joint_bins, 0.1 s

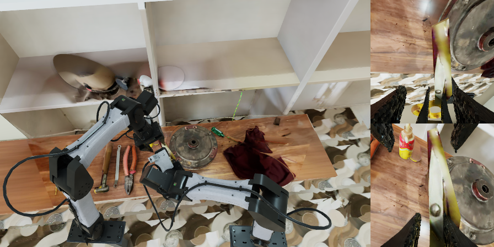R joints 73 99 70 -32 44 27, 230 34 139, 77 12 -63, 40 -86 32, 26. L joints -29 104 99 -79 21 -54, 283 84 179, -8 -36 -93, 40 -87 30, 54. Camera -128 -43 963, 55 2 -83, 4 -100 -1

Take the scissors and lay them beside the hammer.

128 128 128 128 128 128 0 128 127 127 128 128 128 148
